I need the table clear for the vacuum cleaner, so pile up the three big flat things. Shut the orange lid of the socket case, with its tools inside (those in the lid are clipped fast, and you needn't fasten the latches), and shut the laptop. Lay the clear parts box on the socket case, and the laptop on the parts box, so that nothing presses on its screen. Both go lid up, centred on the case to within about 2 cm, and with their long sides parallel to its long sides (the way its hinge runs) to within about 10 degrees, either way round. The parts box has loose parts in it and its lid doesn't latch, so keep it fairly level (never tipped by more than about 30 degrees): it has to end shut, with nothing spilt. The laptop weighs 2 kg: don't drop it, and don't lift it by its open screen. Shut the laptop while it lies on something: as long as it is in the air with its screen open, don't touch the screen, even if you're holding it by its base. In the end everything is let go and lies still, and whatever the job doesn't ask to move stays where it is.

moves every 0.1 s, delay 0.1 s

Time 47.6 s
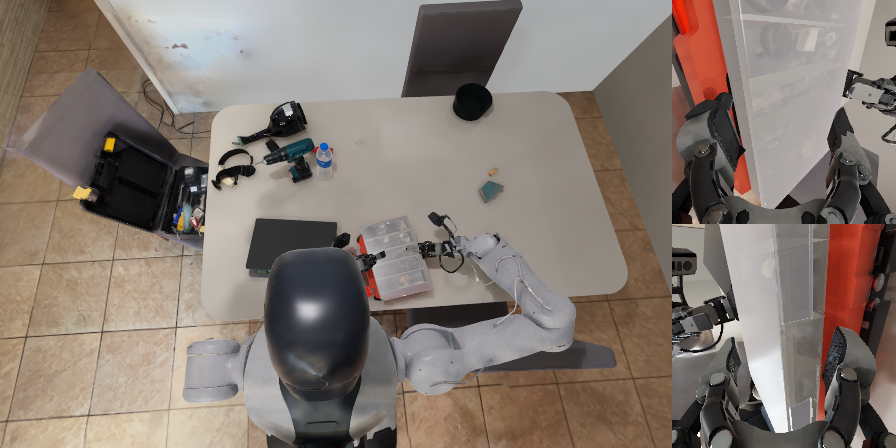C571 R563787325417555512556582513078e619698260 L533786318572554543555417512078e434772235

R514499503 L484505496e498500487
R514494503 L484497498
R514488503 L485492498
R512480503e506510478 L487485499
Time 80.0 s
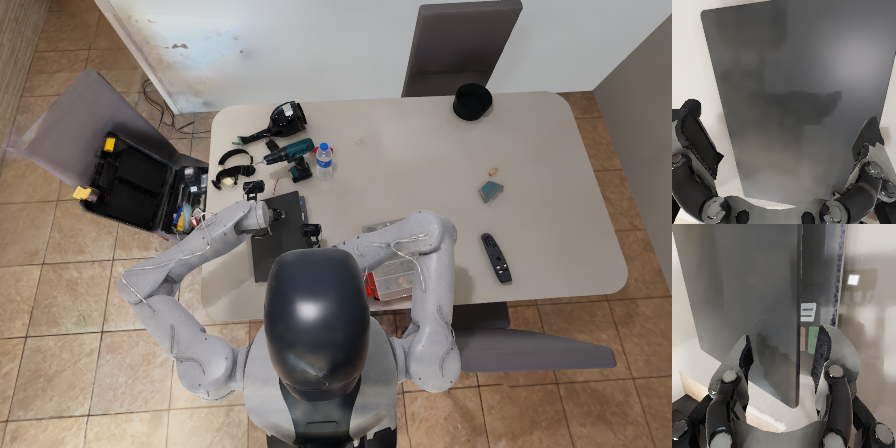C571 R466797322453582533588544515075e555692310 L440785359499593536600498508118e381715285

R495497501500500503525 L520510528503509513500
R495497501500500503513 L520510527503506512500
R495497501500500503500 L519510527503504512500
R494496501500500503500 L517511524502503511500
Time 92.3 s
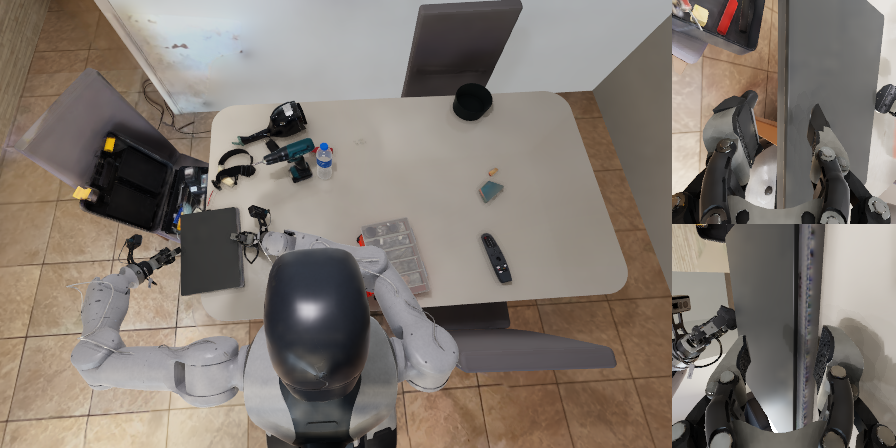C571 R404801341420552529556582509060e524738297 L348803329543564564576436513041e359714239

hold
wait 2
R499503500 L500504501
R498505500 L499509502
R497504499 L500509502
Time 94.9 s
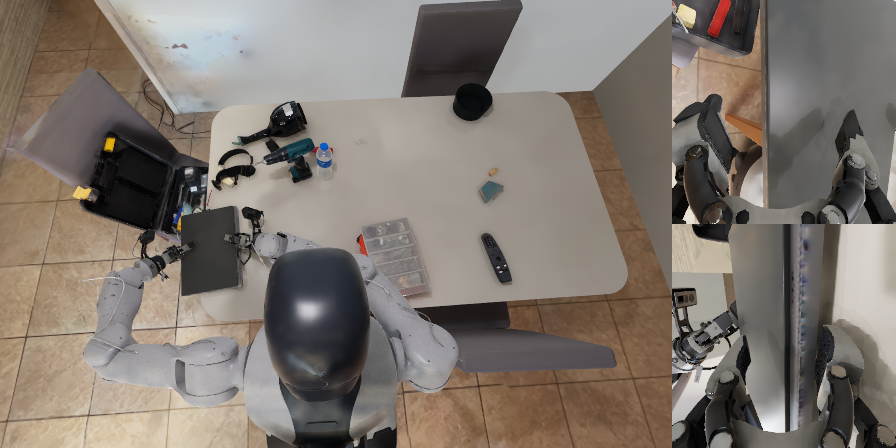C571 R397803341420553529557582508060e515739292 L357811336543564563576436513092e361722242

R499498500 L518500513
R498498500 L514495508
R498498500 L507493504
R498496499 L505490504
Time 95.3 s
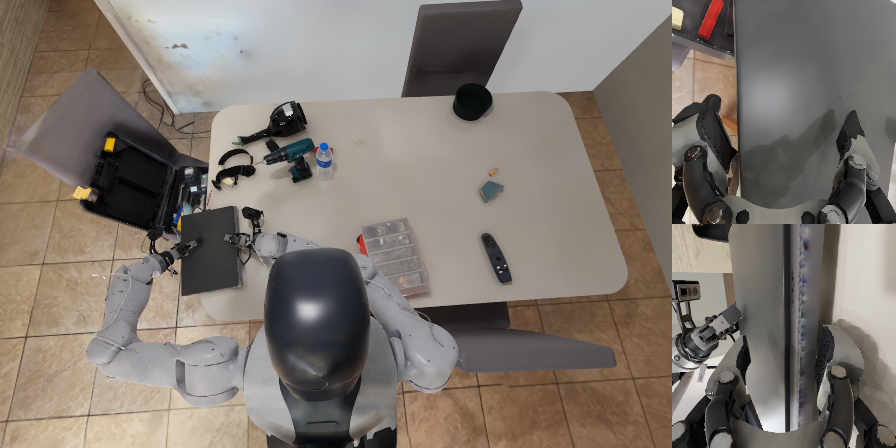C571 R397803341420553529557582508060e515739292 L361811339542565563576437514094e361722243

R497495498 L505487505
R496494498 L506484507
R495493497 L507481509
R495490497 L506478510503501498500
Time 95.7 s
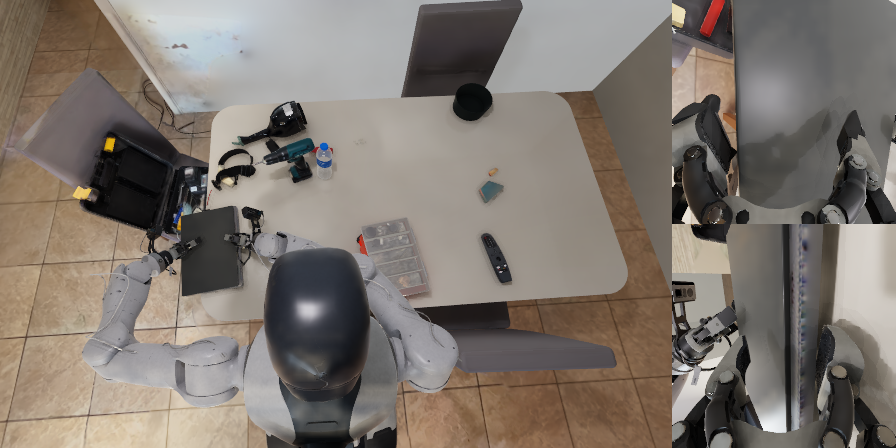C571 R397803341421554529558581508061e515739292 L361809339542567562577438515094e360720242

R494489497 L506477510504501498500
R495490497 L507478509504501498500
R495492496e501503499 L507483509503501498500
R495490495e502503500 L507481508503501498500
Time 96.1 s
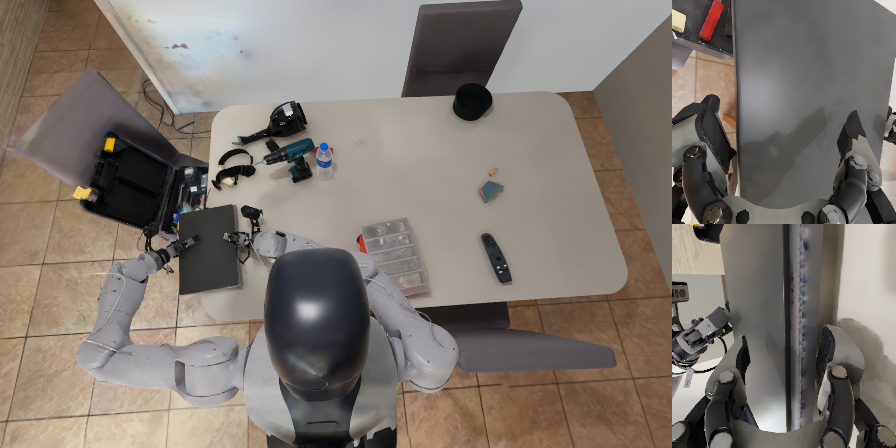C571 R397800341421554530558581509061e516739293 L360804340542566562577438515095e360717241

R495489495 L508476507503501498500
R495491495 L508479508503501498500
R495492496 L508487507503501498500
R495494496 L508491506503501498500
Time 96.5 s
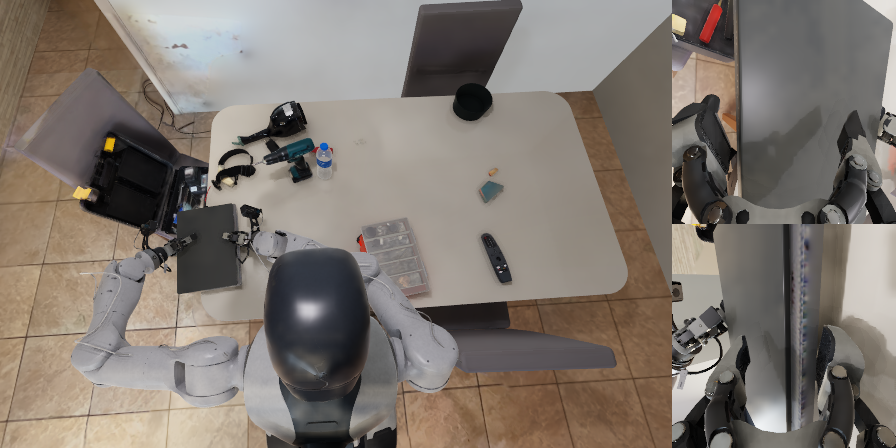C571 R397799341421554530558581508061e517739293 L360801340542566562577438515095e359715240

R494494496 L508491507503501498500
R494495495 L508491506503501498500
R494495495 L508492506503501498500
R494494495 L508492506502501498500
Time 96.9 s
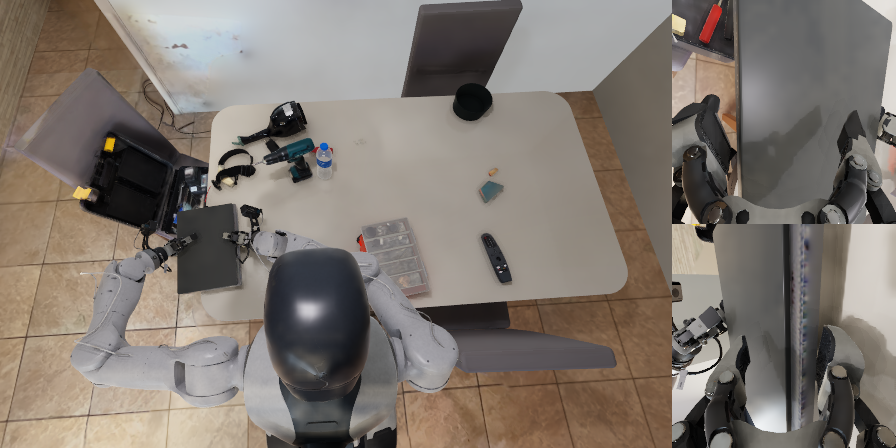C571 R397799341421554530558581508061e517739293 L360801340542566563577438515095e359714240

R494494495 L508492506502501498500
R494494495 L508492507503501498500
R494495496 L508491507503501498500
R494495496 L508491507503501498500
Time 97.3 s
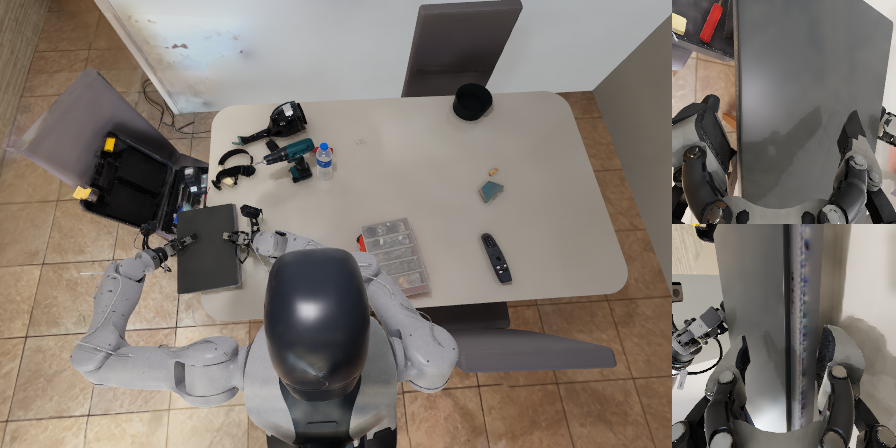C571 R397799341421554530558581508061e517739293 L360801340542566562577438515095e359714240

R494494495 L508491507503501498500
R494494494 L507491507503501498500
R494494494 L507491506503501498500
R494494495 L508492506503501498500
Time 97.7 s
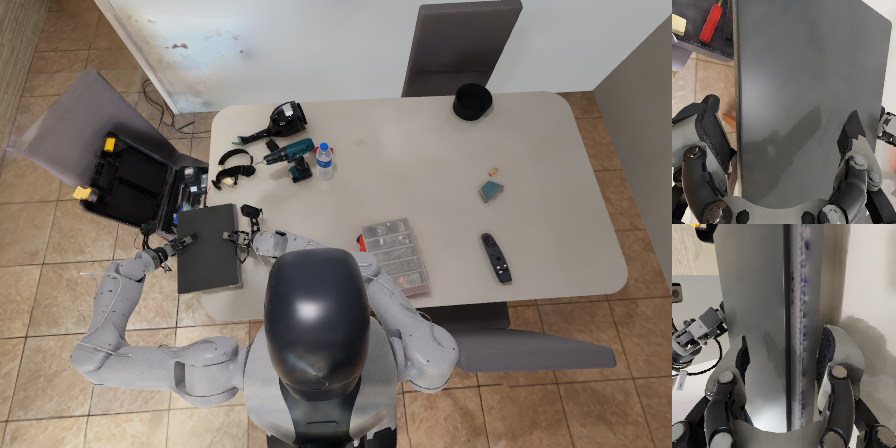C571 R398799341421554530558581508062e517739293 L360801340542566563577438515095e359714240

R494494495 L508492506503501498500
R498490494 L511487506503501498500
R501485494 L515482506502501498500
R507477495 L521475505502501498500
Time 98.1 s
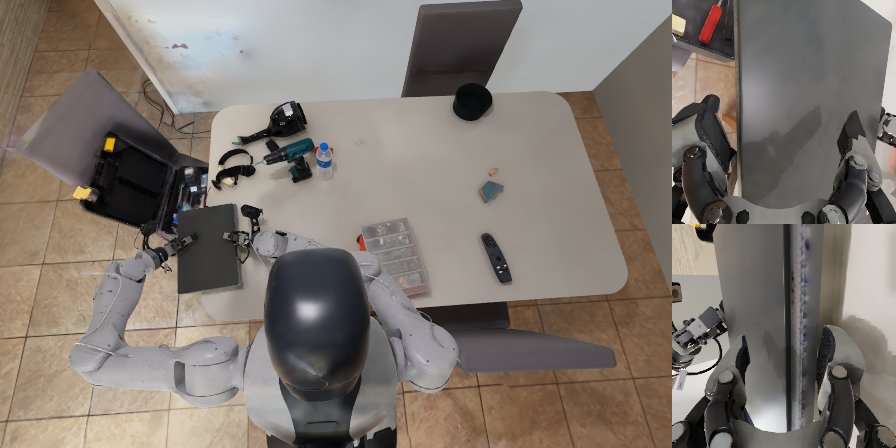C571 R399798341421554530558581508062e520739295 L361799340541566562577438515095e359712239

R512472495 L526470505503502498500
R517465495 L532463504503502498500
R521461495 L535459503503501497500
R527457495500498503500 L541455503503501497500
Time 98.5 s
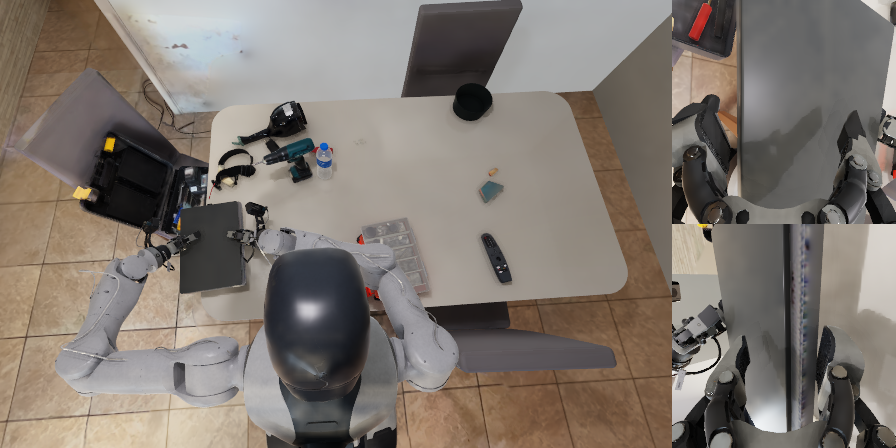C571 R407788340421554530559581508062e532737301 L369789339541566563577438516095e358703236

R532456495500498503500 L546454502503501498500
R532463496 L548460502503502498500
R531470497 L546467502503502498500
R528477496 L543474501503502497500
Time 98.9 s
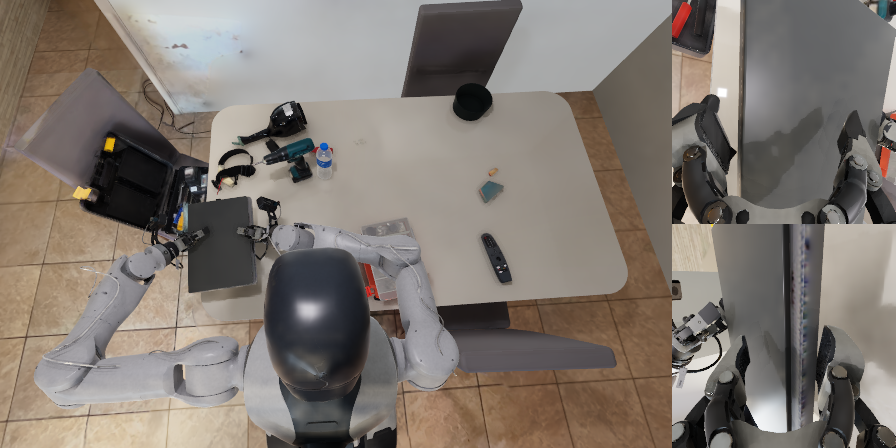C571 R420776339421554529558581509062e548735305 L383777338539567563577439517095e358692232

R529481496500498502500 L544478501503502497500
R531484496 L547481501503502497500
R531487496 L547482501503502497500
R532490496 L547485500503502497500
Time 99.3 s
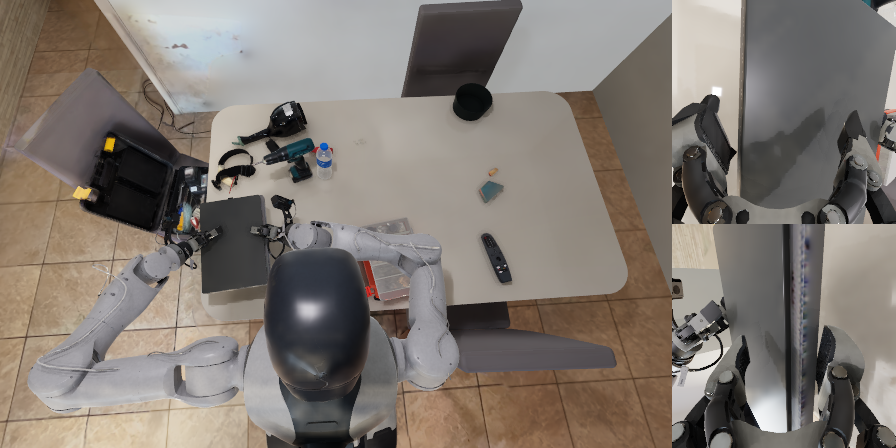C571 R433772338420553528558581509062e562732305 L396774337539567564577438518095e358690231

R533492495e535490496 L549487500503502497500
R532494496e534489495 L548489500503502497500
R533494496501498501500 L549489500503502497500
R534495496 L550489499503503497500
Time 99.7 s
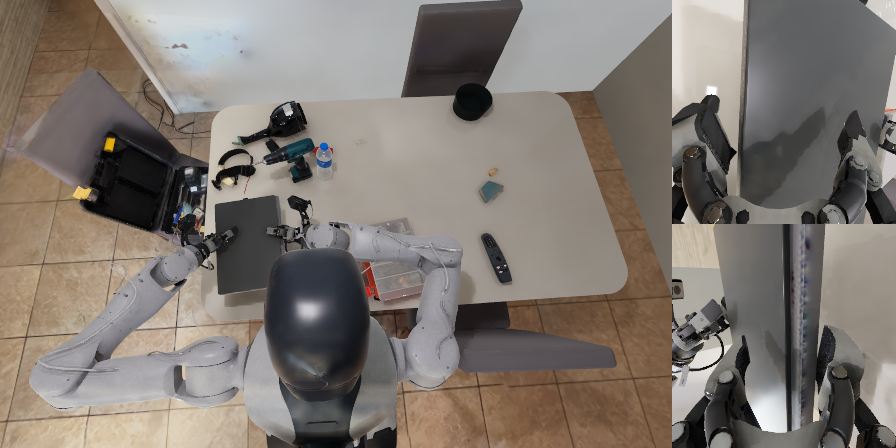C571 R447771336420553527557581510062e575730302 L409774336538567564577439519095e358692232

R533495496 L549489499503503497500
R533495496 L548489499503502497500
R534495496 L550488499503502497500
R533496496 L549488498503503496500
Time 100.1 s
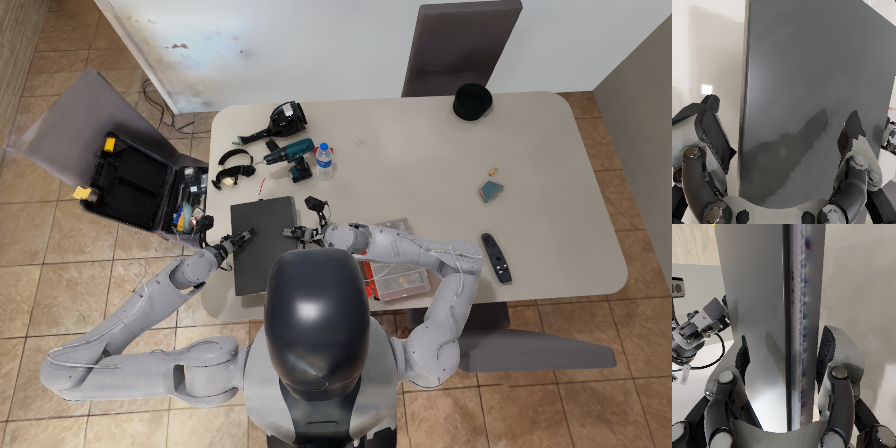C571 R461771335420553527557581510062e587727297 L423774335537567565577439519095e358700235

R533496496500498501500 L549487498503503496500
R534496496 L550488498503502497500
R533496497 L549487499503502497500
R533496496 L549487498503503496500
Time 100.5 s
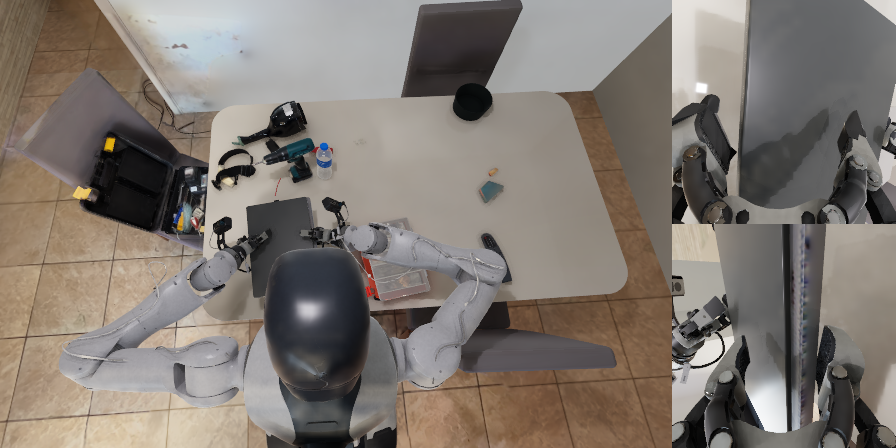C571 R475771334419553526557581511062e599723289 L437774334536567565577439520095e359712240

R534495495 L550488497503503496500
R533496495e523485478 L549489496502502496500e514543516
R533496496e521485477 L549488495502502496500e518543518
R534495496500498501500 L550488495503502495500
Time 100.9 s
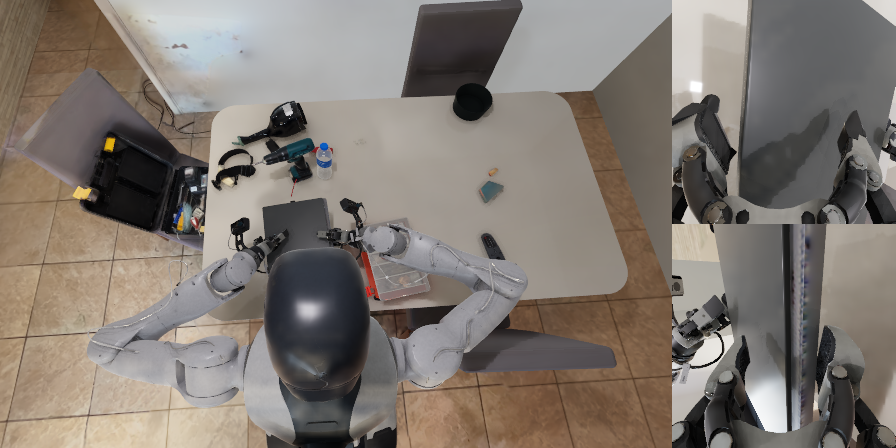C571 R489771333419553526557581511062e608719280 L451774333535567565577439520095e364726247

R532495496 L549488495503503496500
R532496496 L548488495502503496500
R533496495 L549488495502502496500
R532496495 L548489495502502496500
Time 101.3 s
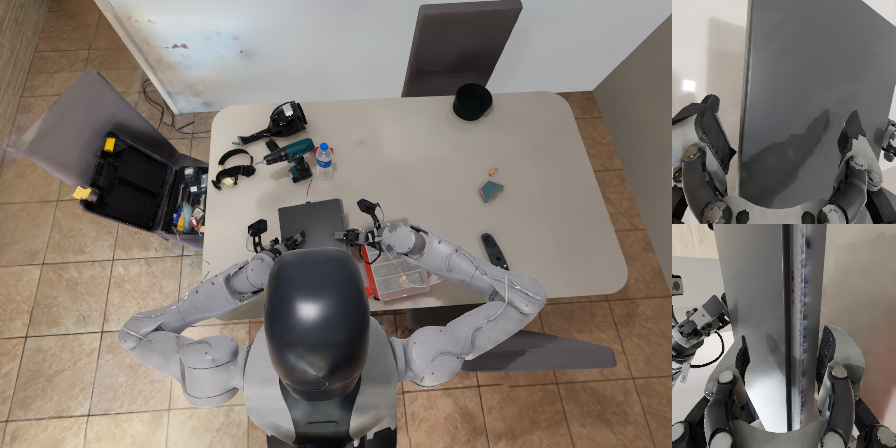C571 R504771333419554525558581511062e614715270 L466773332536566566576438521096e372737256

R531496494500498502500 L547489494502503498500
R531495494 L548489495502503498500
R531496494 L547489495502503497500
R531496494 L546489495503502497500
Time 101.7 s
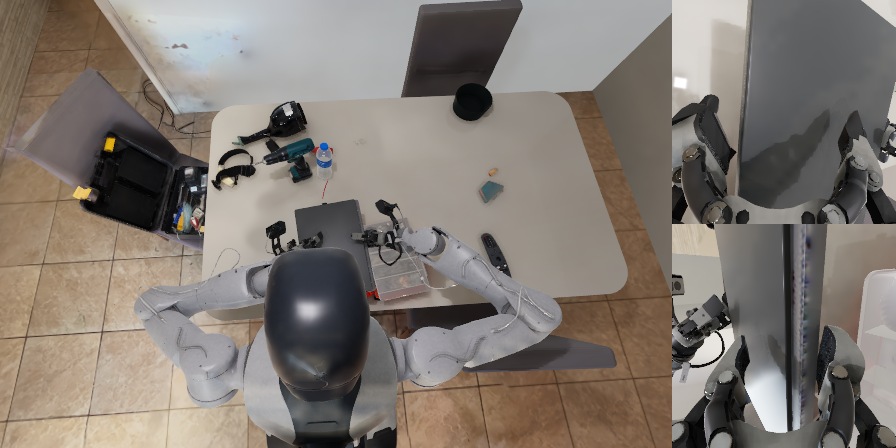C571 R518771332419554524557581512062e619712260 L480773331536566566576438521096e380737272

R531496494 L547489494502502497500
R530497495 L546489494501502497500e535502531
R529496495 L545489494502502497500
R531496495500498502500 L547490494502502497500
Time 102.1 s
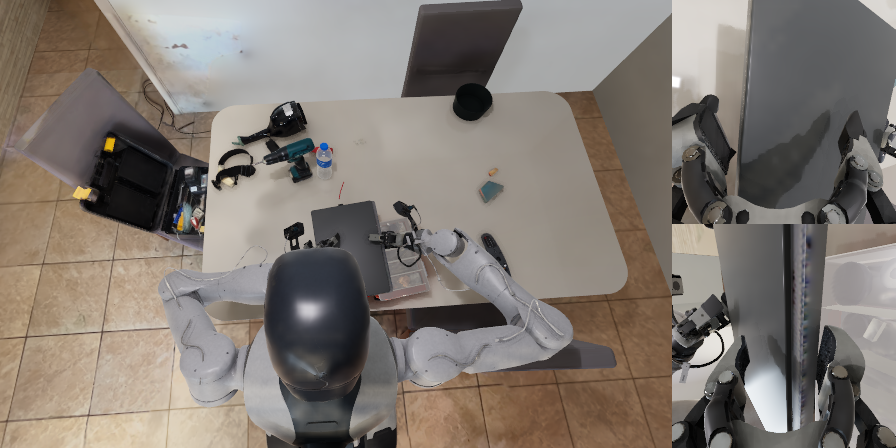C571 R532771331419554524557581512063e621710252 L494773330535566567576439520096e393739283

R529496495 L545490494501501496500e539503521
R529496495 L545490494501501497500
R530495495 L545489495502501497500
R521495495 L537490495501501497500e531494516
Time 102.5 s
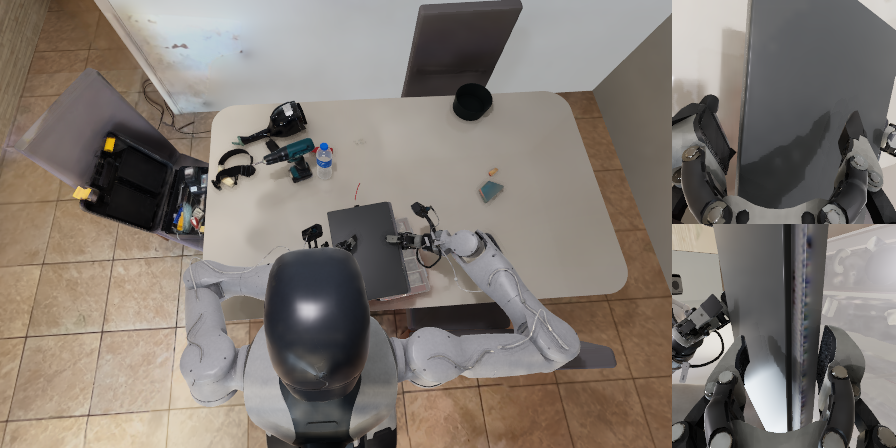C571 R546771329419554523557581513063e622709246 L509773328535565567576438520097e407741289

R519495496 L535491494500501497500e530489517
R522494496500498503500 L538489496502501497500
R524496496500498502500 L539490496502501497500
R520499496 L535493496501501497500e531489512
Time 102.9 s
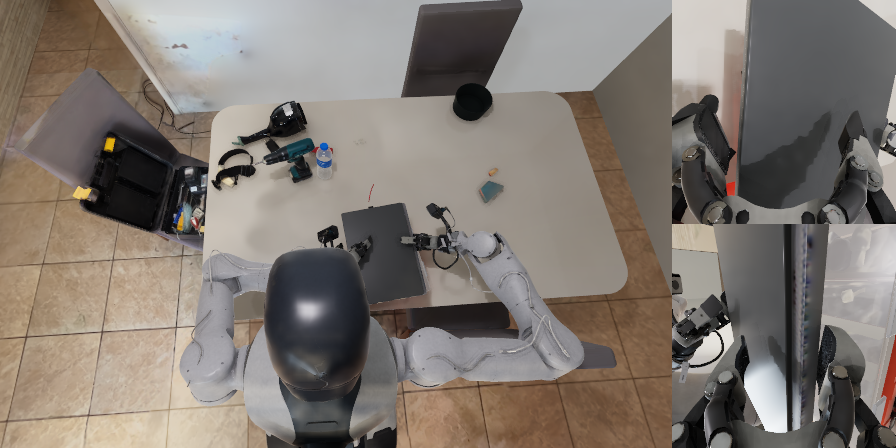C571 R558771328419554523558581514063e622708242 L520773327535565567576438520097e419739294

R514502497 L529497496501500497500e525484513
R509506497499499503500 L524499497502501498500
R505508497499499503500 L520501497502501498500
R503507497499499503500 L518501498501501497500e515486508
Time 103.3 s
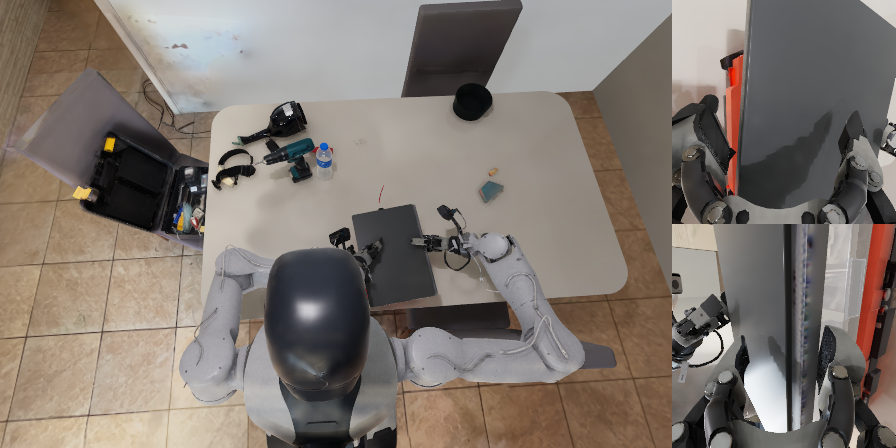C571 R565774328419554523557581514063e622708242 L528776326535565567576438521097e427736297

R498507498 L513502498501501497500e510482510
R494508498 L508501499
R492509499 L505502500
R493510499 L506503499
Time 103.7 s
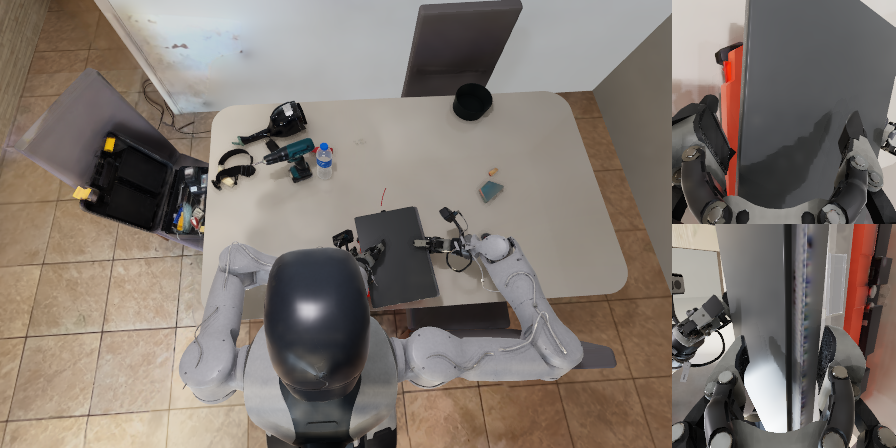C571 R567778328418553523557581514063e622708243 L529781326536565567576438520097e429733299

R493510499 L506503499e505492504
R493508498 L506502499e506490505
R494506499 L506498500
R495505499 L505498500
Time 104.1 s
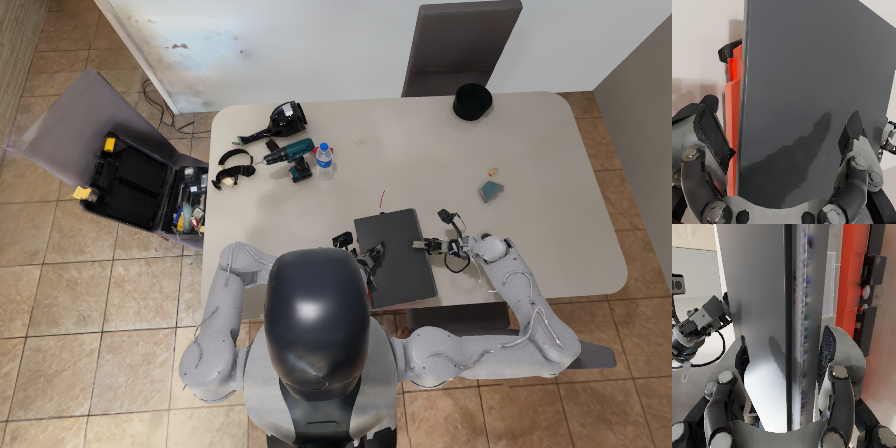C571 R567782328418553523557581514063e622709245 L529784326536565567575438520097e429732299

R496506498 L503500499
R496506498 L501503498
R500500500500500500500 L500500500500500500500
R500500500 L500500500
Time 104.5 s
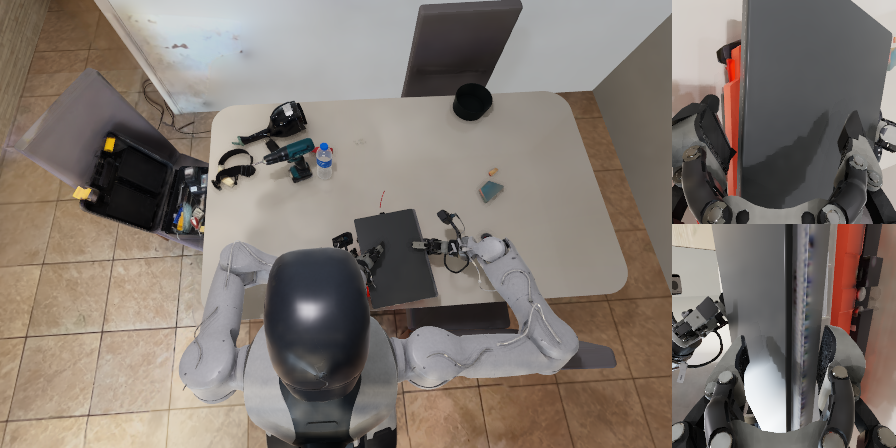C571 R566783328418553522556582514063e622710246 L529784325537564567575437520095e429732299

hold
L501498501
L501498501
L501498501
L501498501
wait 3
R503501501499499500500 L497498499501500497500
R506502501499498500500 L494497498502500496500
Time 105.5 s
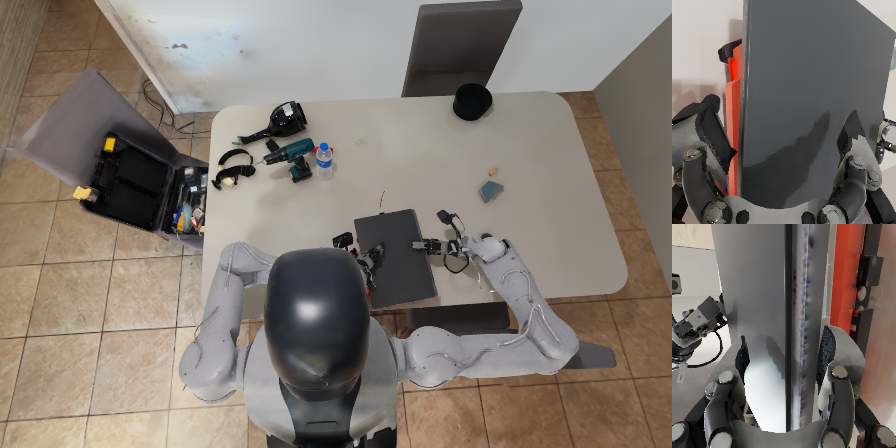C571 R567783328418553522556582514062e622710247 L529784326537564568574436520094e428732299

R511501502 L489499496
R515501504 L485503495
R517496505 L483500495
R517493503 L484496496
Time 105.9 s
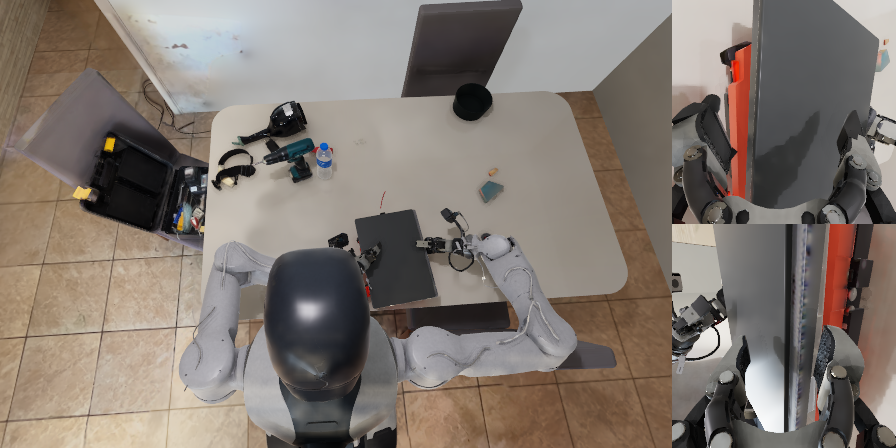C571 R571782329417552520555582515061e622710248 L525781324539561569573434518094e424731299

R516483503 L486487496
R515475502 L487478497
R514466502 L489469497
R513461501 L490464497
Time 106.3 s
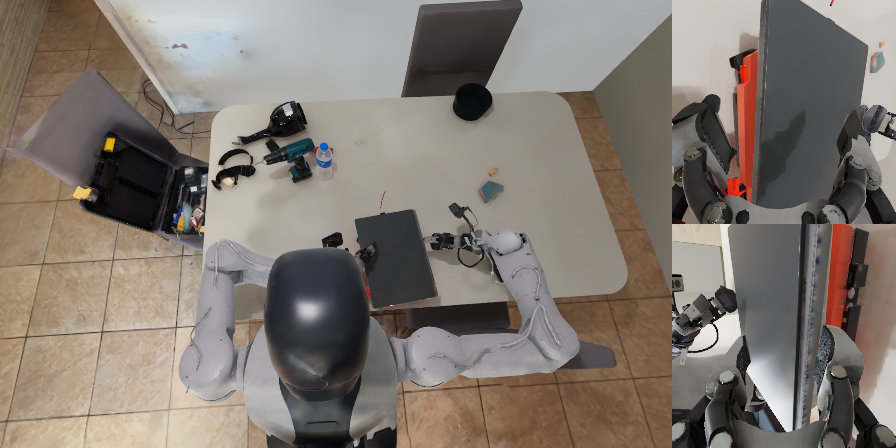C571 R575772330417552520555582515061e622709246 L521772323538562568573434518094e420727301

R511460502 L491463498e495469510
R510463502 L492464499e496463511
R507479500 L494478501
R505495499 L497494501
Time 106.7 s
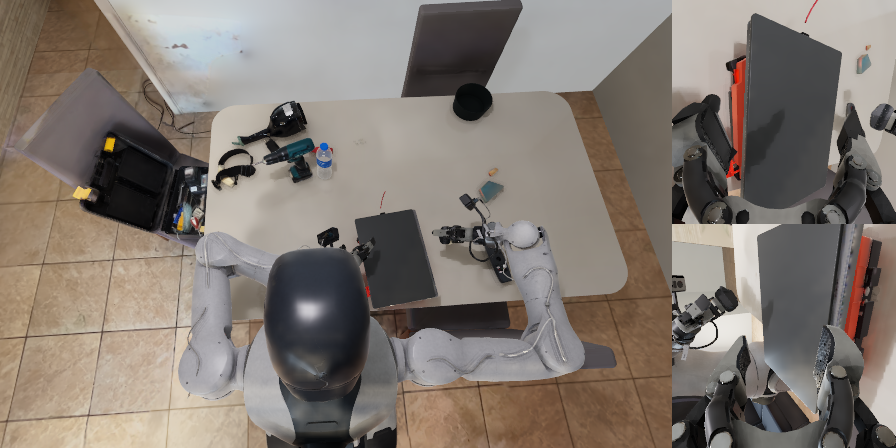C571 R578757331417552521555582516061e622708243 L519758323539561569573434518094e419718303

R503504497 L497504499
R503504498 L497505499
R503504498 L497504499
R503504498 L497504499
R502504498 L498504500
R502502499 L498503500
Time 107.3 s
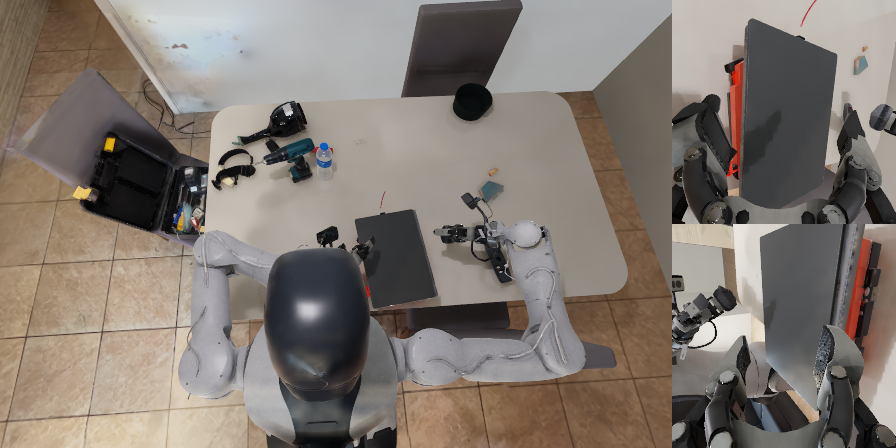C571 R578758331417552520556582515061e622708242 L518759323539562568573434518094e418717304

L499502500
hold
hold
hold
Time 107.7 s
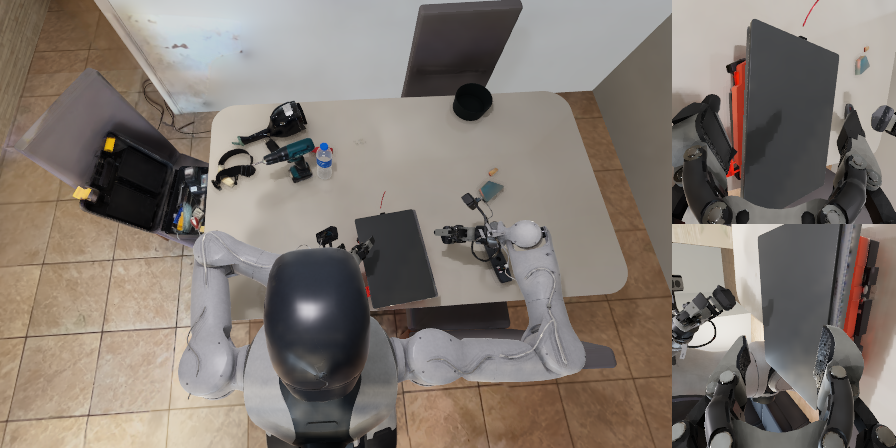C571 R579758331417553520556582515061e622708242 L518759323538562568573435519094e418717303

hold
hold
hold
hold
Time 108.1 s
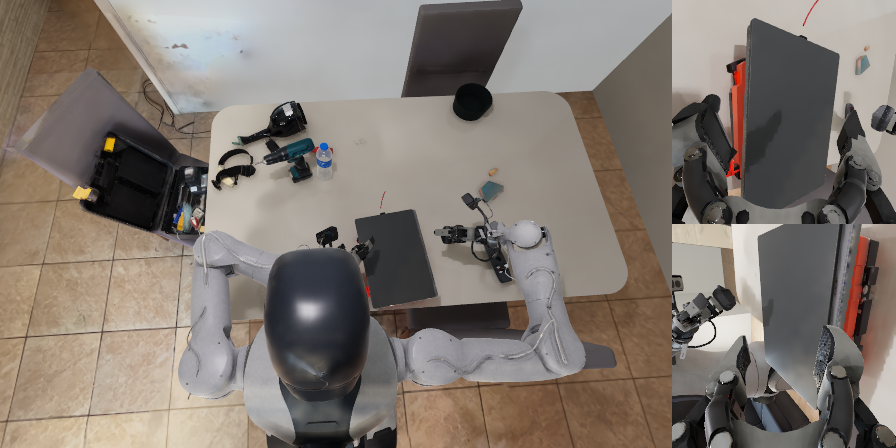C571 R579758331417553520556582515061e622708242 L518759323538562568573435519094e418717303

hold
hold
hold
hold
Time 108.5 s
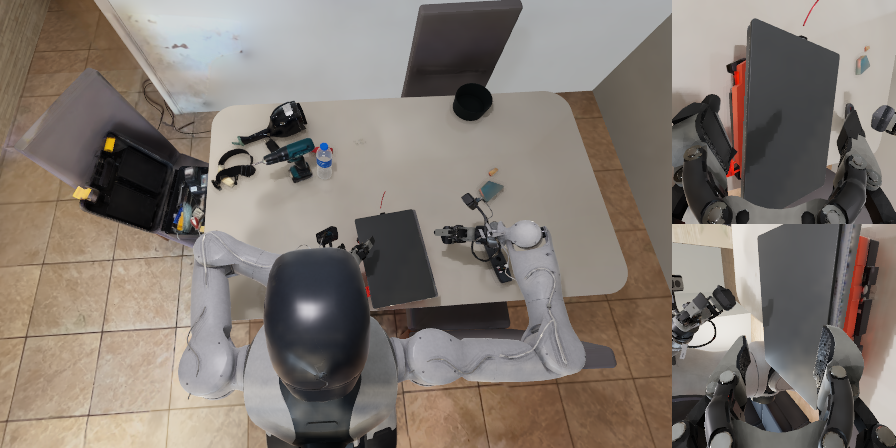C571 R579758331417553520556582515061e622708242 L518759323538562568573435519094e418717303

hold
hold
hold
hold
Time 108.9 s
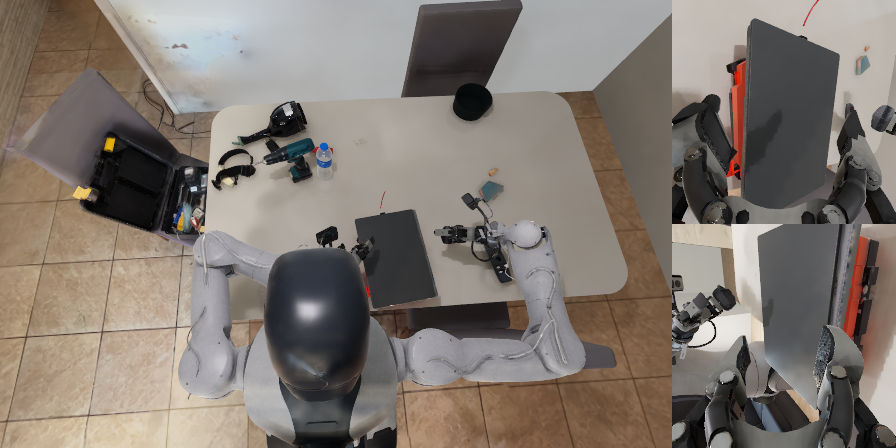C571 R579758331418553520556582515061e622708242 L518759323538562568573435519094e418717303

done
